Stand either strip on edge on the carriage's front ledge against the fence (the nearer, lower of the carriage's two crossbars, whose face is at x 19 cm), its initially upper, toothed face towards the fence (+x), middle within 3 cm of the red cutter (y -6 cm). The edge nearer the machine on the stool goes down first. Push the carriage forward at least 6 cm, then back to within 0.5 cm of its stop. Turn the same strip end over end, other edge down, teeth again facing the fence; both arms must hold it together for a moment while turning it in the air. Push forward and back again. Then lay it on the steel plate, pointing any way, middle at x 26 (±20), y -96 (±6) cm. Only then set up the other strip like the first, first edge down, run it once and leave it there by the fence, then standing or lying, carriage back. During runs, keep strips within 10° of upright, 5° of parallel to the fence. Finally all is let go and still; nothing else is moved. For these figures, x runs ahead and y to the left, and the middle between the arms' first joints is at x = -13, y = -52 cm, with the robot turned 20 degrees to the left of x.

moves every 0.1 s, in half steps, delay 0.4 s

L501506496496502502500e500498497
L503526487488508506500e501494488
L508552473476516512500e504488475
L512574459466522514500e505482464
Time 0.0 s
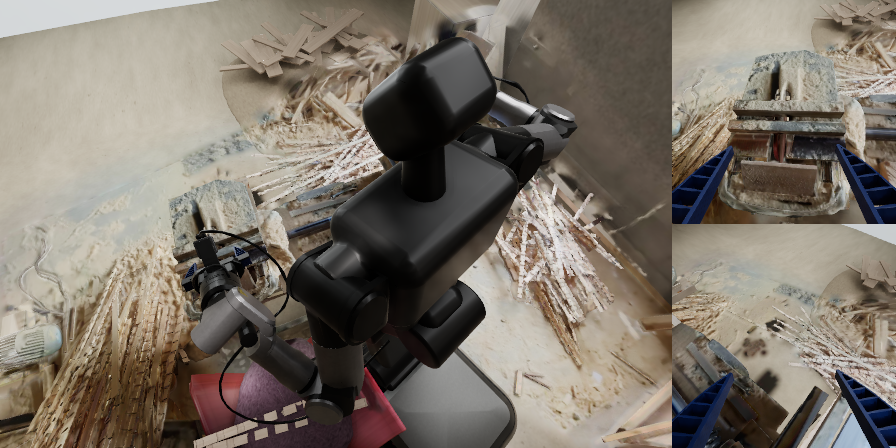C559 R546702491428557539545495589102e635654410 L421705350462556573589502545102e499697270

L519592444458528515500e506476456
L526602431452534516500e507470452
L534606420449540514500e508466451
L539604411450544512500e508464453
L541596408453544509500e510464455
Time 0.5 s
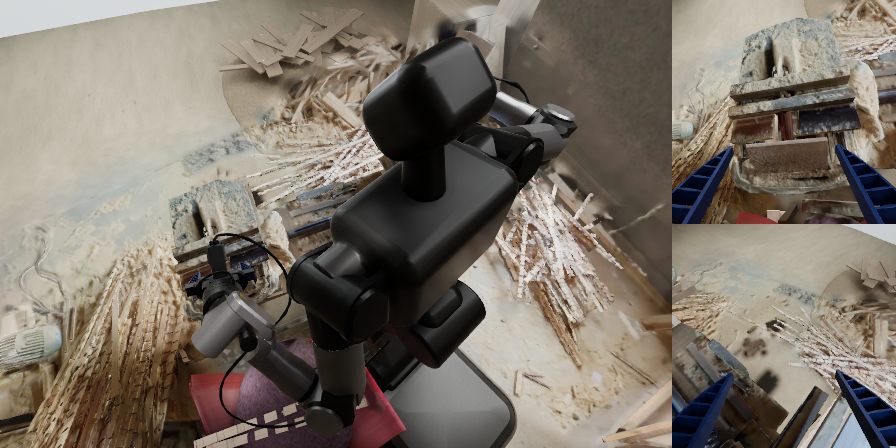C559 R546702491428557539545495589102e635654410 L423717343465567566593519530102e499694265

L543584412458540505500e508464461
L540568422465536503500e507468468
L532550436473528502500e507476475
L519528462484516501500e504484485
L509512485496506499500e502494494
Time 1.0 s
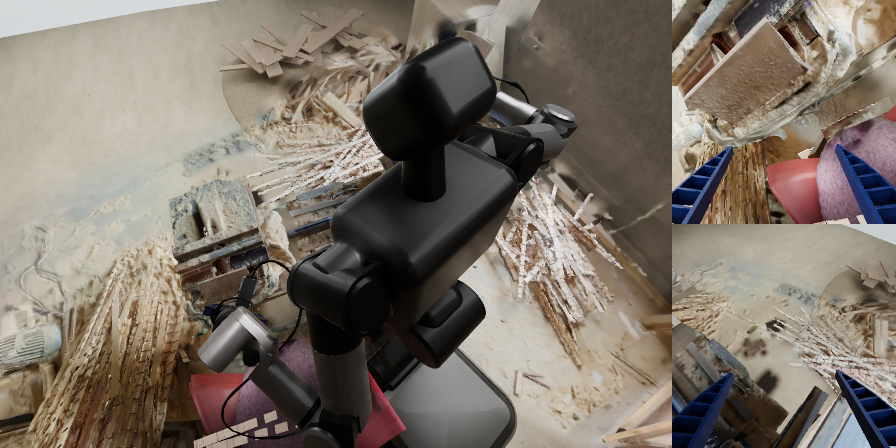C559 R546702491428557539545495589102e635654410 L432742322476587542592534481102e501686254

L502504497
hold
hold
hold
L500504497497502500500e499500502
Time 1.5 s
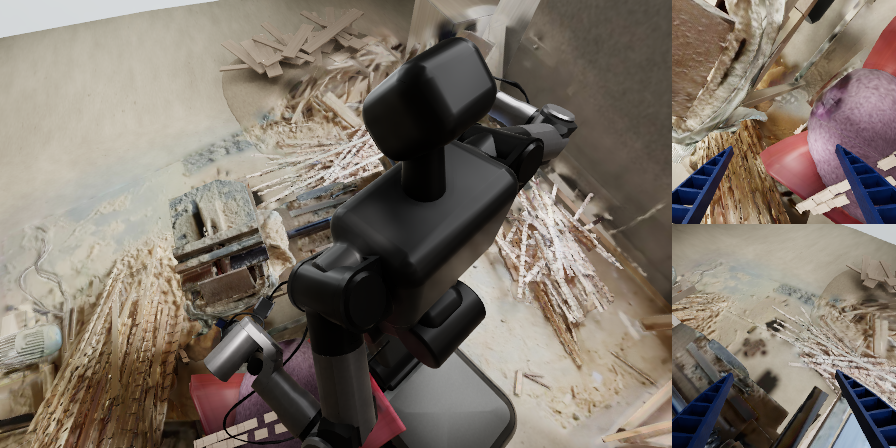C559 R546702491428557539545495589102e635654410 L438751311482593531586531459102e502681249

L500520490496506499500e499500502
L506540479493514499500e500500500
L509558469492520501500e500500500
L516574457488524499500e500500500
L524586443484526498500e497500500
L530592435484532498500e497500500
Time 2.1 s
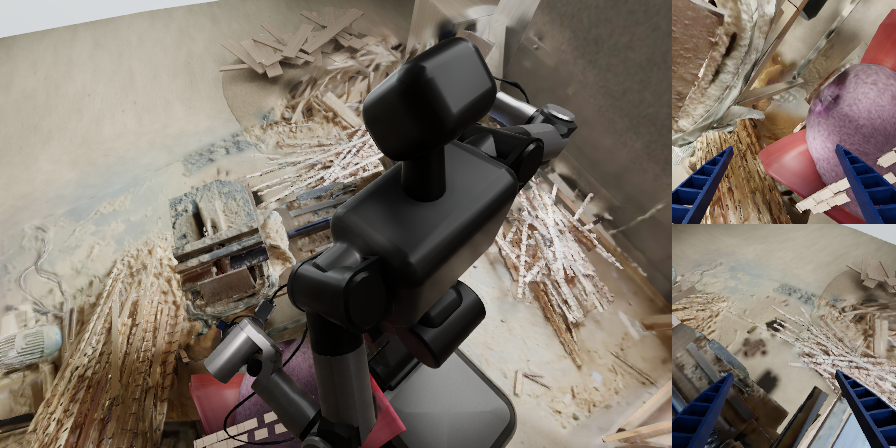C559 R546702491428557539545495589102e635654410 L438754309483594530585530456102e502681249

L538596425482536497500e497500500
L545594416481534495500e497502500
L550590412480536497500e499502502
L553580409481536495500e497500500
L553570412482536494500e497500500
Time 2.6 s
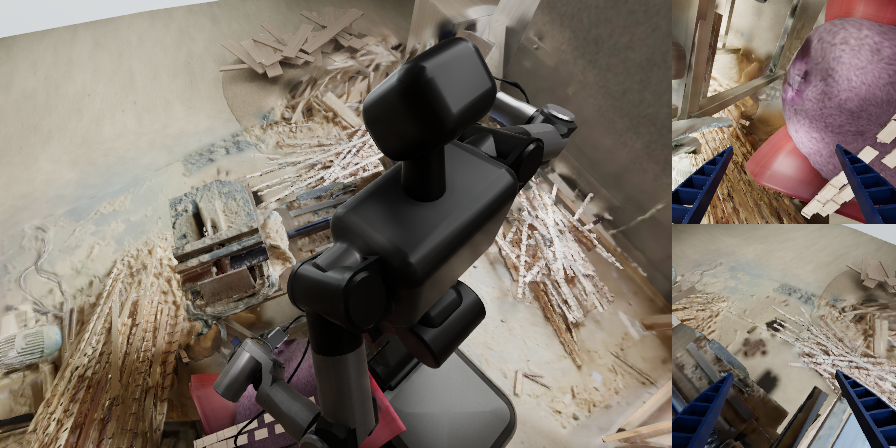C559 R546702491428557539545495589102e635654410 L443775295490597522569523431102e502681249

L548556418484532495500e497500500
L543544432486526495500e499500502
L533530447488520496500e499500502
L519516469494512498500e497500500
L506506489e497500500
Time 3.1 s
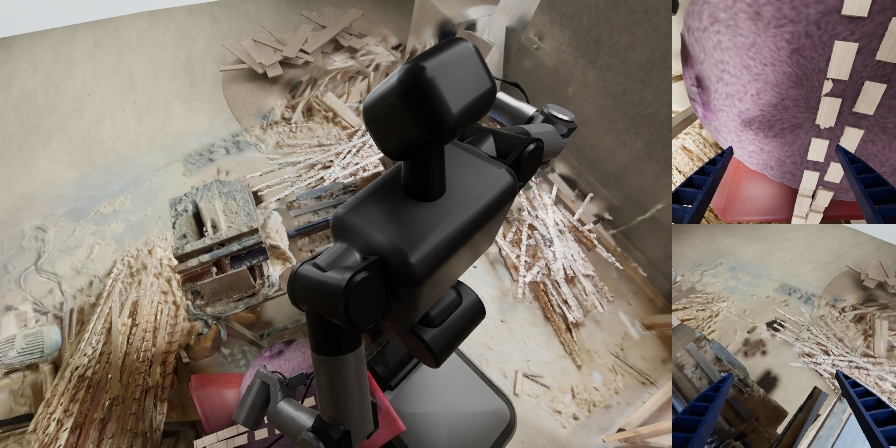C559 R546702491428557539545495589102e635654410 L456796272498600507542507410102e502681249

hold
hold
hold
hold
L499508502498500499460
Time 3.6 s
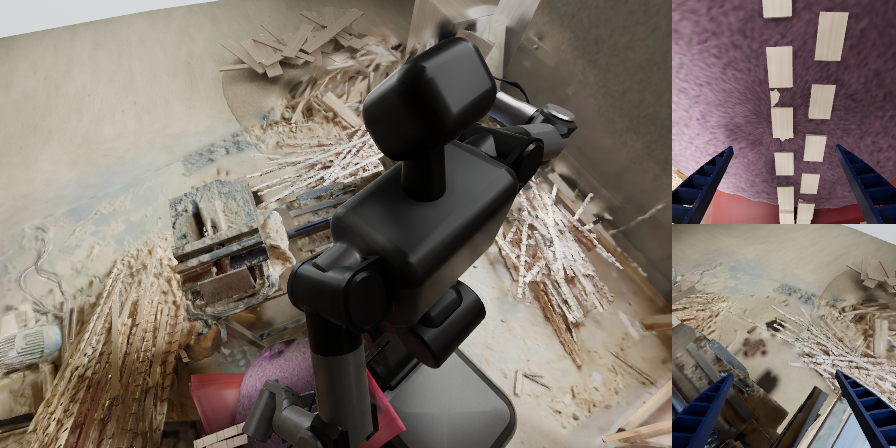C559 R546702491428557539545495589102e635654410 L462802263501600501531501405102e502681249

L500516503498500499460
L501518506500500500460
L501518506500500500467
L501518506500500500480
L501518506500500500493
L500518503
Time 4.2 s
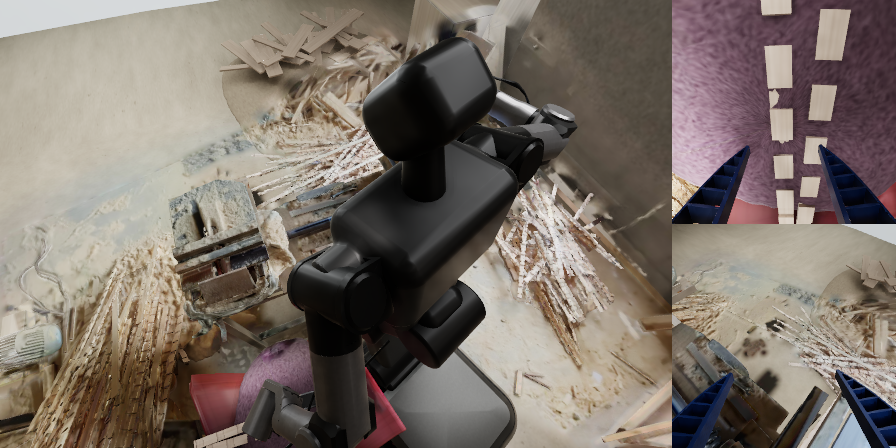C559 R546702491428557539545495589102e635654410 L462804263501600500531500405062e501682250

L500518503
L500520503
L502520504
L499516504
L499514504
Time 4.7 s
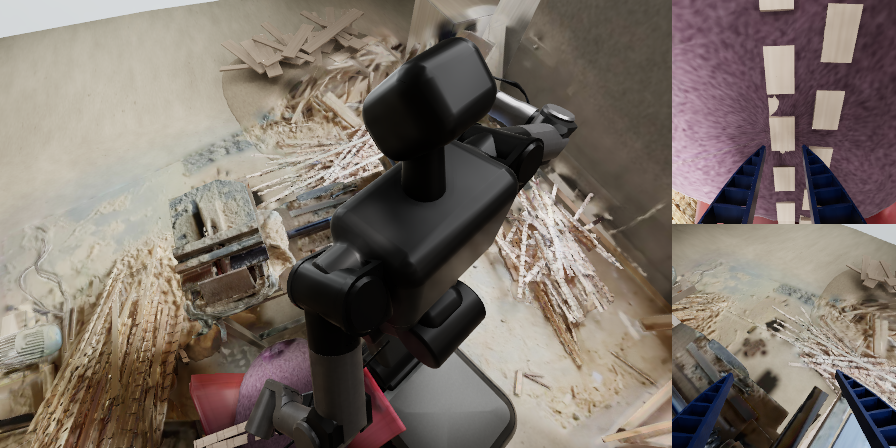C559 R546702491428557539545495589102e635654410 L462808263501600500531500405036e499685253

L500508503500500500465
L502502504500500500465
L500500503500500500477
L500500503500500500477
L500500503500500500477
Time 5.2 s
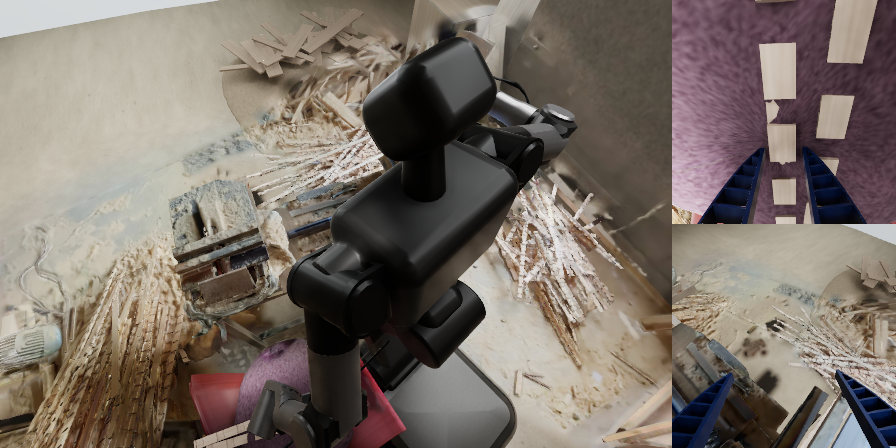C559 R546702491428557539545495589102e635654410 L462812263501600500531500405030e497687255

L501458506
L498414509
L494440498
L498482493
hold
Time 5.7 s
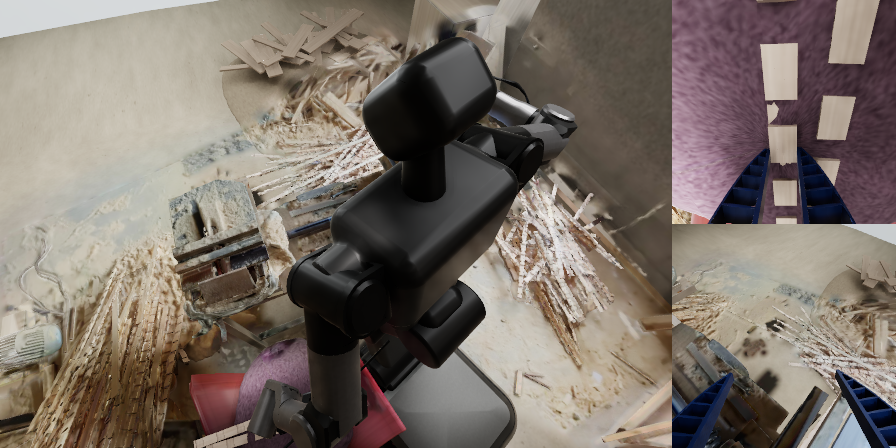C559 R546702491428557539545495589102e635654410 L462811264501600500531500405024e498687255

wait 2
L495496496500498500490e498496496
L481484485500490500490e490490490
L461468472500480500490e479480481
L441450462499472502490e468470473
L425434460499464502490e459458468
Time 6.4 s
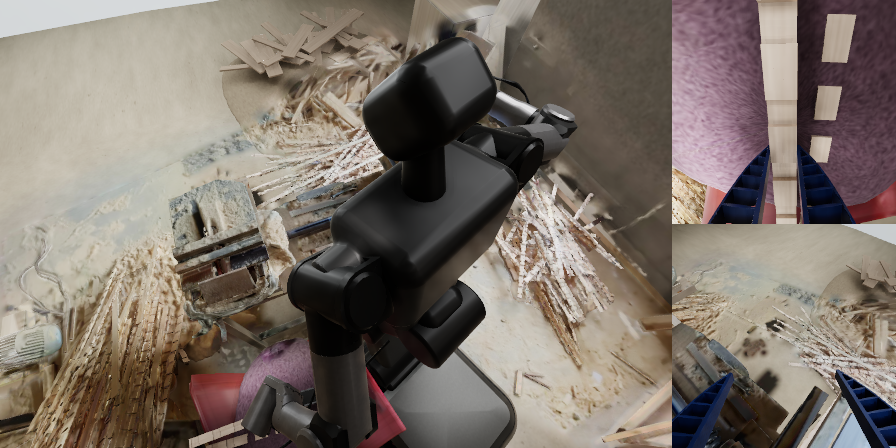C559 R546702491428557539545495589102e635654410 L462802265501600500531500405024e501681249

L413418463502458501490e450450466
L402402472503456502490e443440469
L396386487506456502490e436430471
L397374509508458499490e432424477
L401366530511458496490e428420485
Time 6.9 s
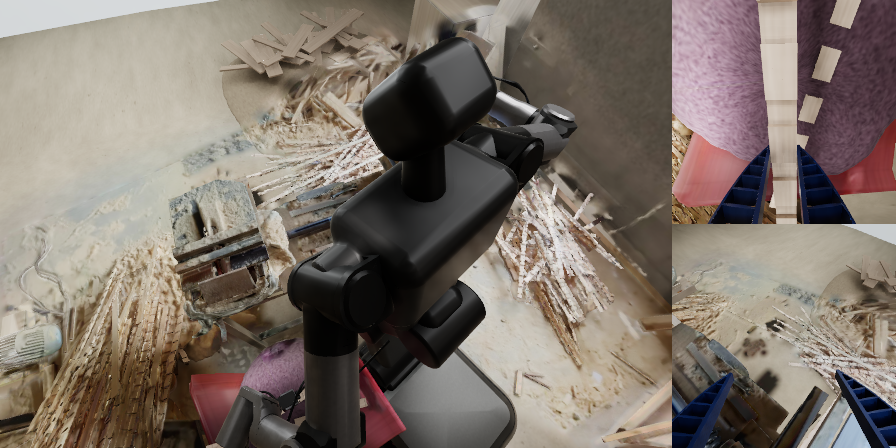C559 R546702491428557539545495589102e635654410 L449790257502600501555500416024e493674244

L411360555512462494490e426414494
L425358576512466491490e428412505
L446360595513470487490e431414514
L468364607512476481490e433416524
L490374614509482479490e437422532
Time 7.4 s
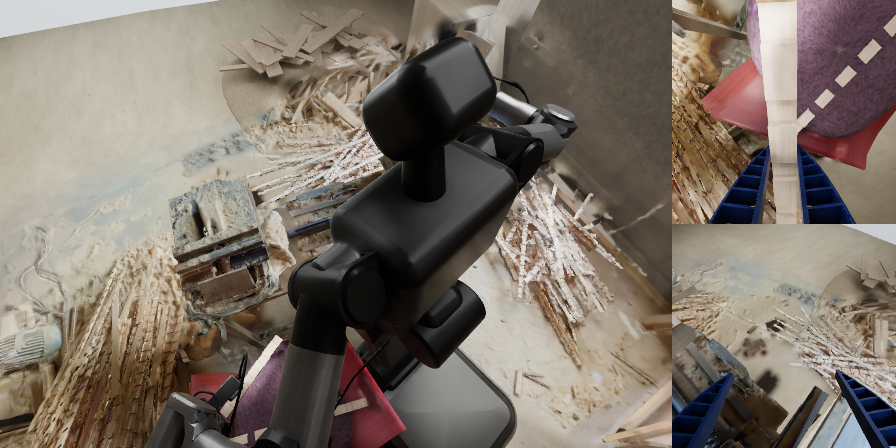C559 R546702491428557539545495589102e635654410 L421754262503599511586503450024e475653239

L507386615507486478490e443428537
L525398608504490475490e450436542
L534412597501494476490e457446542
L539428583499496479490e465454539
L538444565498498480490e473464535
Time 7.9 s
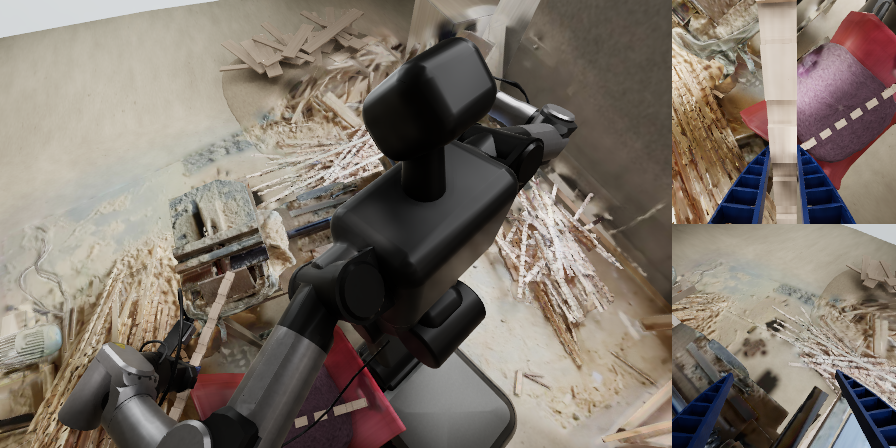C559 R546702491428557539545495589102e635654410 L415723287515596522595493470025e459634243

L532460547498500486490e480476525
L518476526498500493490e491486515
L507490511e495494506
hold
hold
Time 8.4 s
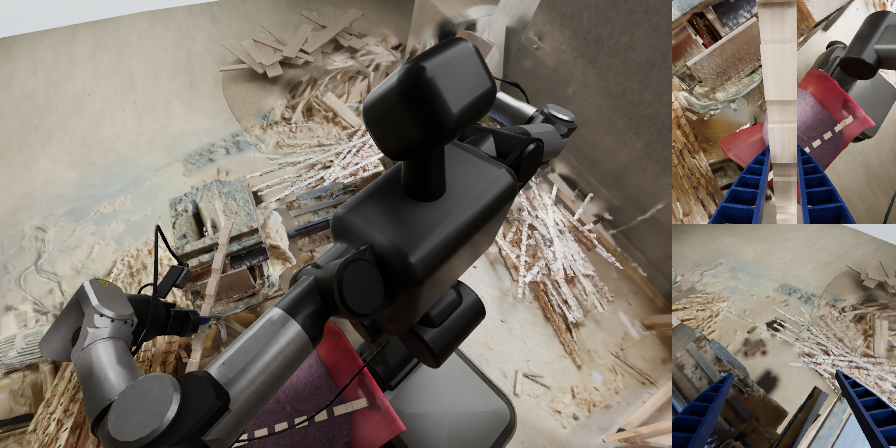C559 R546702491428557539545495589102e635654410 L424704309533591524593473475025e450622252

hold
hold
R494502498e499502502
R482510491500496500500e492510504
R459522481503490500500e484524508
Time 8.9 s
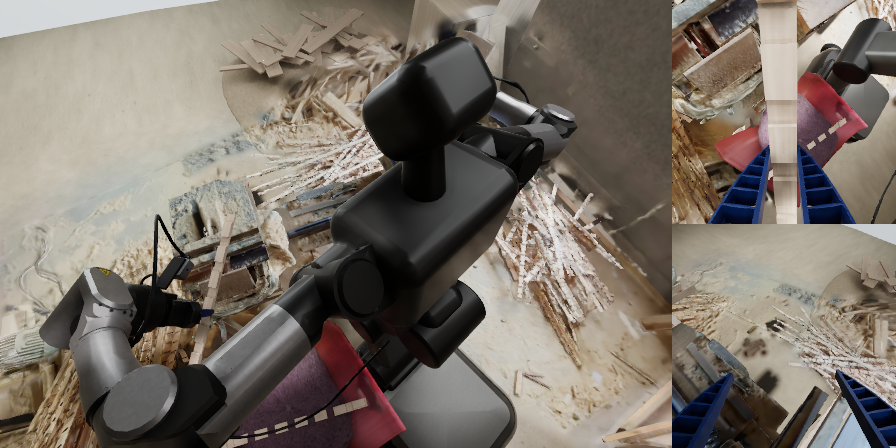C559 R546702491428557539545495589102e634654410 L425702312535591523593471475025e449620254

R436532468504484498500e473534512
R410534453503478500500e462542516
R386534442506474499500e451548520
R363530429510468500500e439552526
R340520409513462503500e427550529
R324510391519456502500e413548531
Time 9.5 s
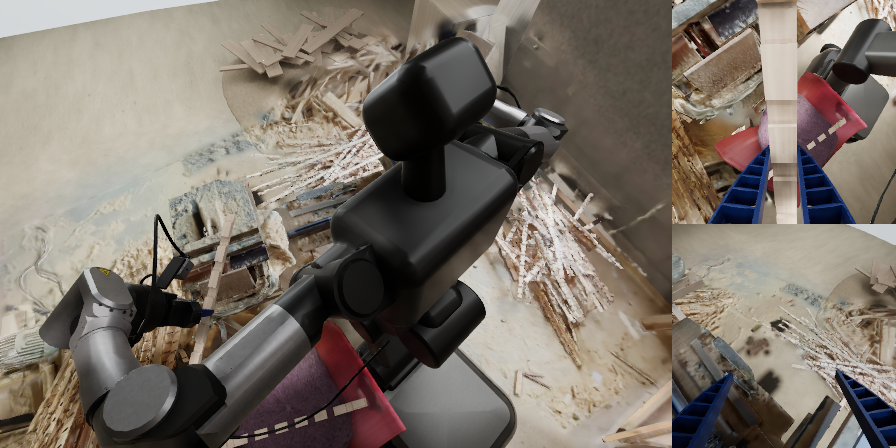C559 R536708486426558535537492592102e630659412 L425702312535591523593471475025e449620254

R311494371523450503500e399542533
R308476353529446505500e387534534
R311460336535444507500e380522531
R322448316542442508500e372510527
R339438304547440511500e369496522
